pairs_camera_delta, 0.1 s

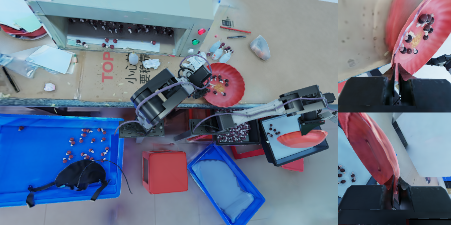R 737 116 942, 31 92 23, -37 34 -86, 6. L 178 -97 876, 44 -9 89, 78 -45 -43, 5. Camera 827, 19 -23 -95

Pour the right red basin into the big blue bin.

R: position x=+0 y=+0 z=+0 rotation rx=+0.1 ry=+0.0 rz=+0.0 grip=-6 | L: position x=+11 y=-12 z=-33 rotation rx=+1.1 ry=+1.5 rz=-0.1 grip=-5
